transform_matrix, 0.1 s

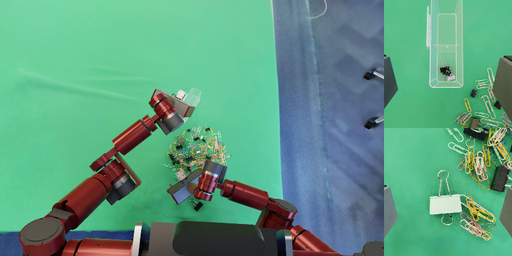R 306 102 54, 37 30 -88, 63 -78 0, 78. L 603 121 141, 43 -23 -87, -46 -89 1, 70. Camera 7 46 1262, 40 2 -92, 5 -100 0
right matrix: 0.687 0.626 0.369 0.306 0.550 -0.780 0.298 0.102 0.474 -0.002 -0.881 0.054; gripper: 0.078
left matrix: 0.778 -0.458 0.431 0.603 -0.397 -0.889 -0.227 0.121 0.487 0.006 -0.873 0.141; gripper: 0.070

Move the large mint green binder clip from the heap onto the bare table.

right matrix: 0.688 0.626 0.367 0.306 0.551 -0.780 0.298 0.102 0.473 -0.002 -0.881 0.054; gripper: 0.072
left matrix: 0.777 -0.458 0.432 0.603 -0.397 -0.889 -0.228 0.121 0.489 0.005 -0.872 0.141
